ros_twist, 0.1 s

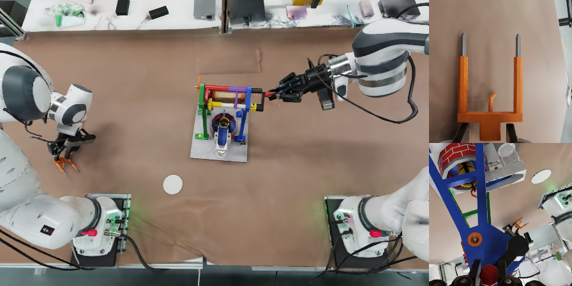R 377 -153 302, -8 88 -47, -94 9 33, 18. L 242 738 31, -65 50 -58, -43 38 82, 37. Camera -10 28 930, 33 2 -94, 0 -100 -3

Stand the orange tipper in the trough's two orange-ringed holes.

right_twist: {linear: {x: 0.000, y: 0.000, z: 0.000}, angular: {x: 0.00, y: 0.00, z: 0.00}}
right_gripper: {position: 0.000}
left_twist: {linear: {x: 0.000, y: -0.003, z: 0.001}, angular: {x: 0.00, y: 0.00, z: 0.00}}
left_gripper: {position: 0.037}
